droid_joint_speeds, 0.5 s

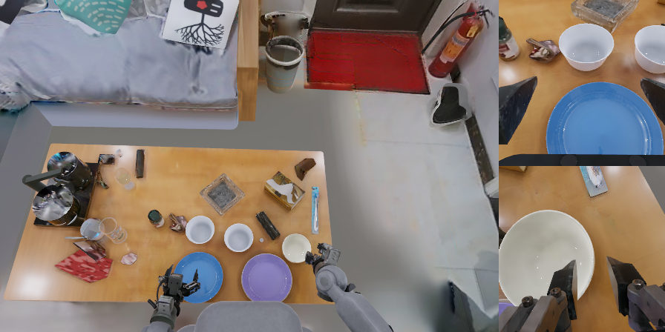R joints -74 45 5 107 82 -22 44, 383 -270 95, 49 3 -87, -25 -95 -17, 29. L joints 112 -73 -29 -123 -8 13 -1, 304 218 196, 81 -11 -57, -15 -99 -2, 88. Camera 52 11 1510, 46 -2 -89, 1 -100 2

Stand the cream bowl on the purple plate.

[0.17, 0.13, -0.12, -0.33, -0.13, 0.02, -0.17, 0.71, 0.00, 0.00, 0.00, 0.00, 0.00, 0.00, 0.00, 0.00]
